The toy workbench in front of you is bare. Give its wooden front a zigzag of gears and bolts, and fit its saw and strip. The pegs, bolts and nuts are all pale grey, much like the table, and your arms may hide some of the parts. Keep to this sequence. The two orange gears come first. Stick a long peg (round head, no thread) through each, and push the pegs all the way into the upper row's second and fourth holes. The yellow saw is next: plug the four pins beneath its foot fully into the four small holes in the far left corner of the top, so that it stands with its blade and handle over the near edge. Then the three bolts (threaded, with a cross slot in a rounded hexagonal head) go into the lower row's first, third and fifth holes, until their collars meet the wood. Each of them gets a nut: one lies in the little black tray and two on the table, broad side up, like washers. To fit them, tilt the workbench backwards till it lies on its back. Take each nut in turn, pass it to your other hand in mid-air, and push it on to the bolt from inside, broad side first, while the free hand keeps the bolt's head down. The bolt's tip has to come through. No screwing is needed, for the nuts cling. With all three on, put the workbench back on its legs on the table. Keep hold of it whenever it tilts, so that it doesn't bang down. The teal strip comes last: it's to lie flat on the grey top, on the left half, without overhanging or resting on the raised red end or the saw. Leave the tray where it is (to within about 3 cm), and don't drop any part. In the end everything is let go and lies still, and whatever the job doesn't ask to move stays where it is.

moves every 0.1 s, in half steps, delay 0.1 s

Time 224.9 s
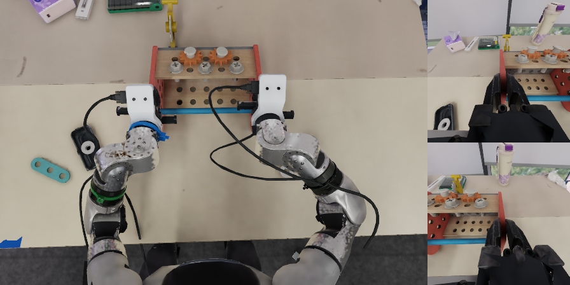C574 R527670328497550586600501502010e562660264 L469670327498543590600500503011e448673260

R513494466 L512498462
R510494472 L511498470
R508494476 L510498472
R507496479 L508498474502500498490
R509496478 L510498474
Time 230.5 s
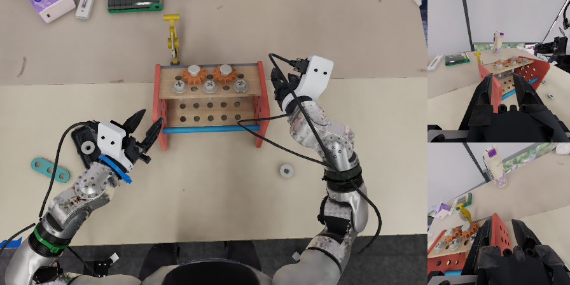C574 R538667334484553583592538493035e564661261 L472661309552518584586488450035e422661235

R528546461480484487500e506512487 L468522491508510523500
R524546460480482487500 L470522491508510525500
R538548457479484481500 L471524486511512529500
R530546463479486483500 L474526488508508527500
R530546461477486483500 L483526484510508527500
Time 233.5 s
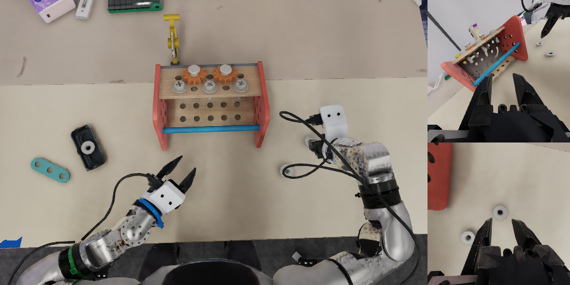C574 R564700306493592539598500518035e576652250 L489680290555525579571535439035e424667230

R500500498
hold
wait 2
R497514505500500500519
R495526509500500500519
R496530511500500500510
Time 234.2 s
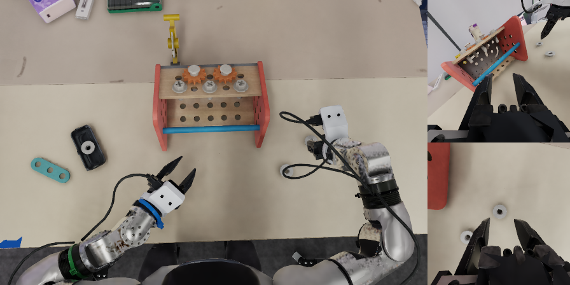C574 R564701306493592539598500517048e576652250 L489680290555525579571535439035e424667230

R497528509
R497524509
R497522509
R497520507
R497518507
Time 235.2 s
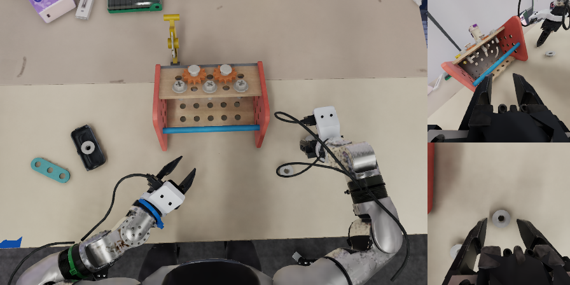C574 R564709308493592539599500517053e573656252 L489680290555525579571535439035e424667230

R496502503
R496502503
R496502503
hold
hold
hold
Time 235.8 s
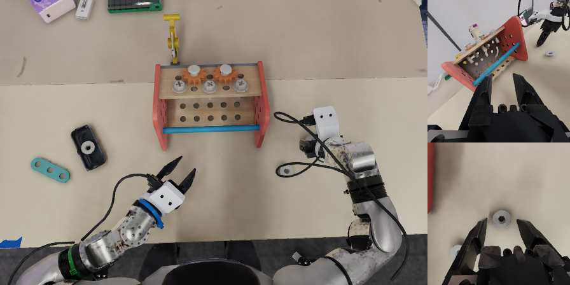C574 R563709309493592539599500517053e573656252 L489680290555525579571535439035e424667230

hold
R498500500500500500460 L505496503502502502510
R498500500500500500460 L509494507504504501510
R500500500500500500461 L514490512507506503506
R500500500500500500469 L516492514505506503500
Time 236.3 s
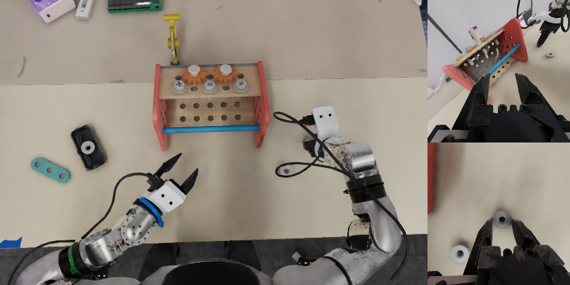C574 R563709309493592539598500517032e573656252 L490678291557523579570537439045e424667232

R500500500500500500469 L517492518505508503500
R500500500500500500469 L517492520505510503500
R500480498 L519492519507510503500
R500460498 L521490517509510503500
R482440489508494509490 L520494511507510503500e504492528
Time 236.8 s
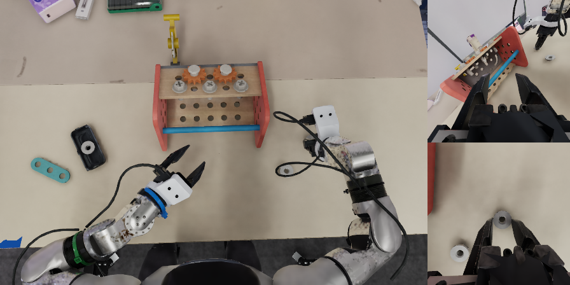C574 R563707309494592539598500518032e574655251 L494676294562520576564543436045e426667238

R464434479513488516490 L517498507507508503500e502490524
R454436477515484520490 L515502506505508503500
R444438477518482521490 L514506502504506501500
R437438476522482525490 L516504499507508503500
R442446479520484523490 L516504497507506503500
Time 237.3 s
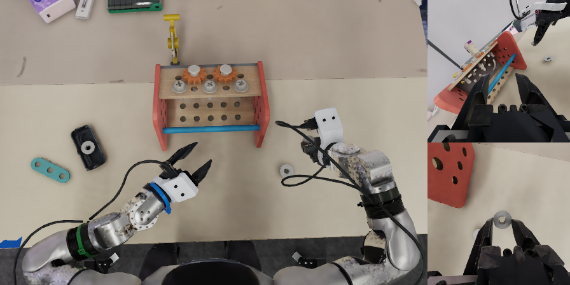C574 R556695303479586546596509527032e578651245 L498676295567519572558547434045e426667241

R434450482522484523490 L515504495507508503500
R428454483522486523490 L517508493506508501500
R424456480522486521490 L517508491506508501500
R420462480519486519490 L517510489506506501500
R418472481519486519490e496534490 L516512487506506501500
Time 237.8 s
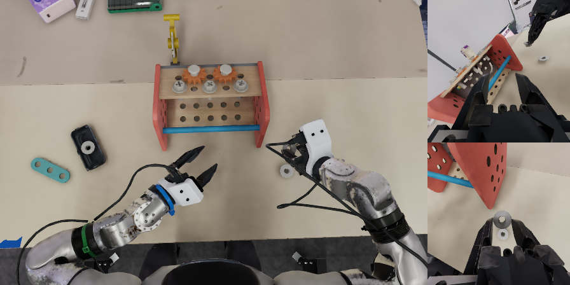C574 R543688299463576554591517538032e580651238 L500677293570517569554551433045e427668241

R414480479517486520490e493544497 L516514487506508501500
R441488483510492515490 L511510492506506501500
R445490483510492511490 L511508490504504501500
R436496480508492513490 L513508490504504501500
R427498477508490515490 L513508490
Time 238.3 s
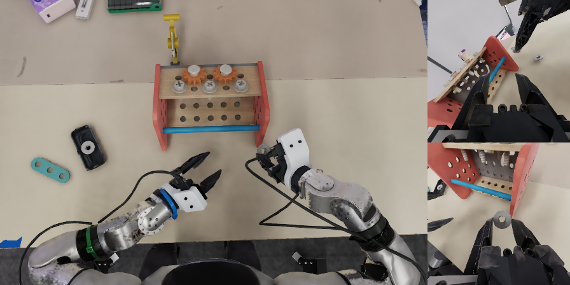C574 R528684296450564559585522548032e579657238 L503680290573516567550554433045e428669241

R440500479508492511490 L509508492504504499500
R453502483505494507490 L507506495
R462502488505494505490 L506504497
R468504489503494506490 L506504497500502502500
R474506490503496504490 L506504497
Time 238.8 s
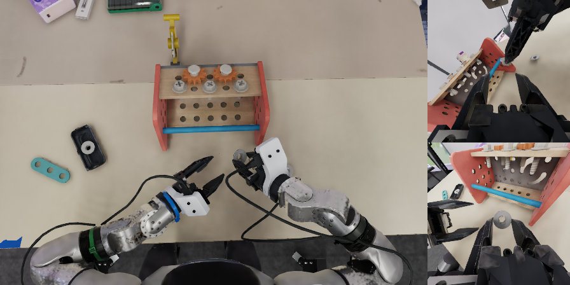C574 R515683293442556559580526554032e576664240 L504681288574515565548556432045e428670241

R478504491 L506504497
R480502491503498504490 L506500499502502500500
R482504489 L506500499
R482504491501496504490 L506500499
R482506491 L504502499
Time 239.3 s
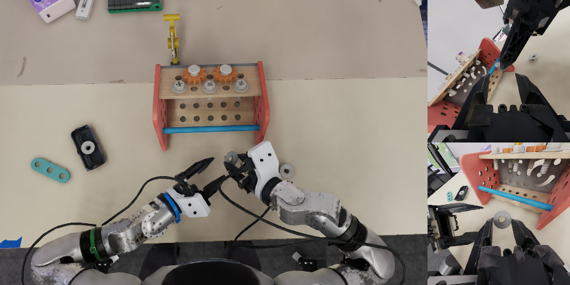C574 R511683292439553559578526557032e574666241 L505682288575515565547556432045e428670241

R489504494 L504500499
R493504493
R497504494
R497504494
R497506494
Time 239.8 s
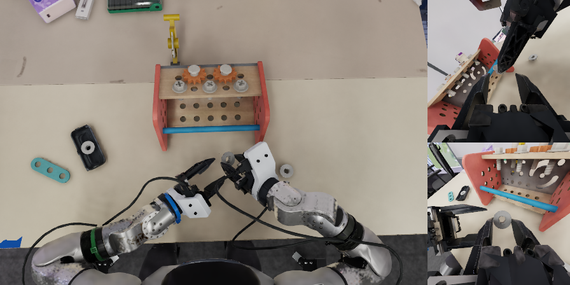C574 R510682292439552559578526557032e573667242 L505682288575515564547556432045e428670241

R497504494
R497504494
R497504494
R499502496
hold
hold
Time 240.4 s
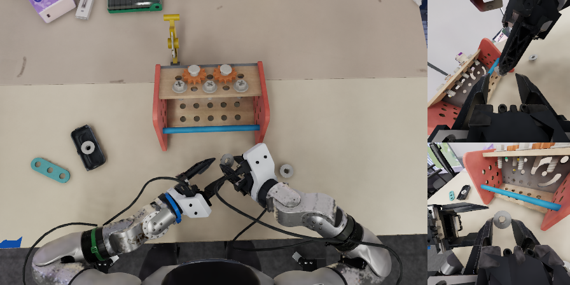C574 R509683291438553558577527558032e573667241 L505682288575515565547556432045e429671241

hold
L507502507
L514504512500498498500
L514504512
L510506511
L508506511
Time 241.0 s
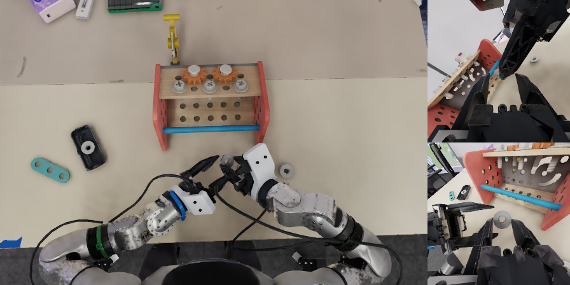C574 R509683291438553558577527557032e573667241 L508682290575514565548556433045e431672243

L510504511
L510504511
L512504510
L509504507
L505504503
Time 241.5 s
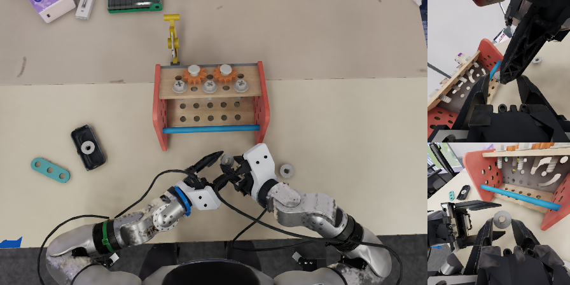C574 R509683291438553559577527557032e573667241 L510682292574513565549556433045e433673245

hold
hold
hold
hold
L502500500500500498460
L504500499500500498460
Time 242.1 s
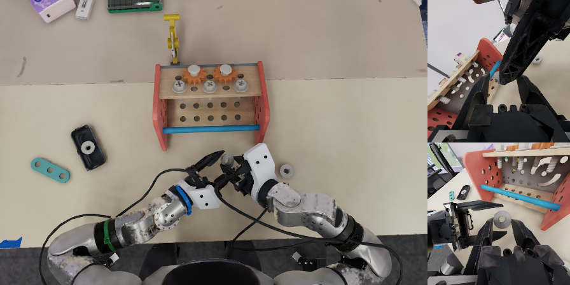C574 R509683291438553559577527557032e573667241 L510683292574514565549556433039e434674245

L504500499500500500468
L502500500500500500469
L502498498500500500469
hold
hold
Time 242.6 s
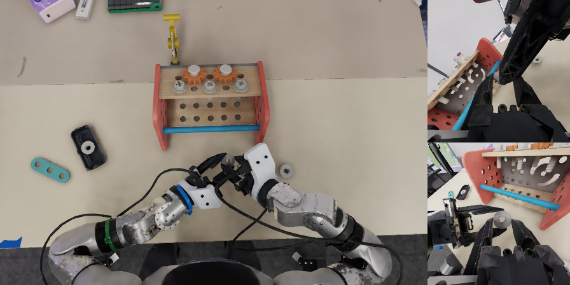C574 R510683291439553559578526557032e574667241 L511683292574514565549556433032e434674245

hold
R498500500500500502514
R498500500500500502514
R498500500500500502512
hold
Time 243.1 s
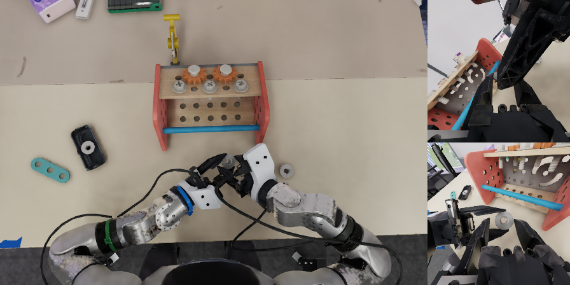C574 R509683291438552558577528558044e573668241 L511683292574514565549556433032e434674245

hold
hold
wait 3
R512490488
R525480478
R527466477503496491500 L489488506496496490490
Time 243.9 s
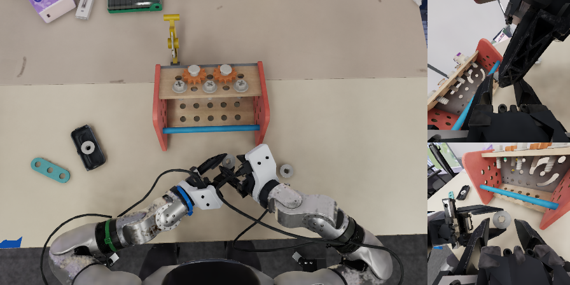C574 R512683289440553559578526556044e575665241 L511683292575514565549556433032e434674245

R522456484506494485500 L479476509493490483490
R510454511509490478500 L468462515487484472490
R503460530510488474500 L462452518484482466490
R502462550506484487500 L462454518484482466490
R511472553497484496500e497458531 L464456518485482470490
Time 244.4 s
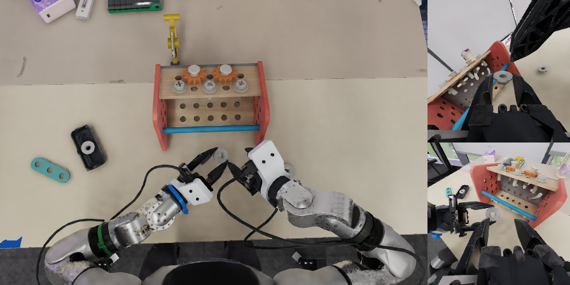C574 R514671292442554561576510564044e578655244 L506676294570507571563542435032e432674242

R513474553497484505500e494480523 L472466513486486476490
R515468558501484508500 L476472516484486478490
R518464564502482514500 L477476518484482476490
R517466558502486514500 L480482517485484480490
R518464562502486514500 L489490520481484481490
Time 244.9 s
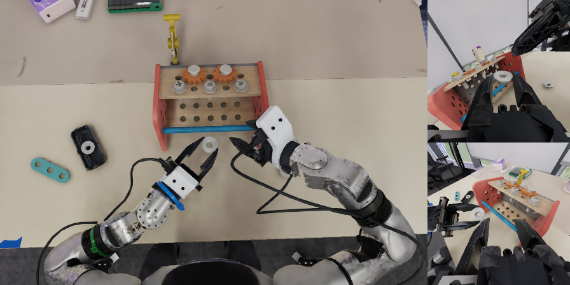C574 R515664304430549551565514575044e575650251 L500668298561501579577523440032e432675240

R516460564503482518500 L496496525477482481490
R515466556502486514500 L501500520479484483490
R519466558502486514500 L510514525478482489490
R514458561503482516500 L519524531474480492490
R515464558504486514500 L521530529475482494490
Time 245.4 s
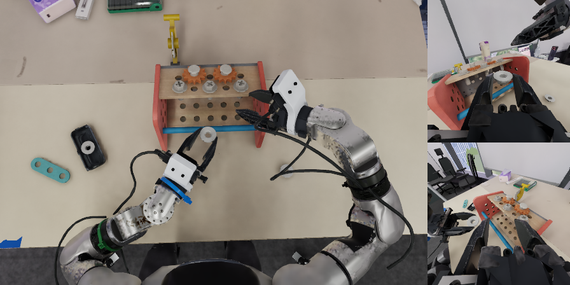C574 R516656316418539541551520583044e570648259 L500666303551503586586504449032e439679244

R516478562505484505500 L529546532471482499490
R513484569506478499500 L540554536467480499490e569510538
R513490559506482497500 L537548528472486500490
R515518540503490483500 L537552530472486502490
R514532526504494475500 L543554538474486500490
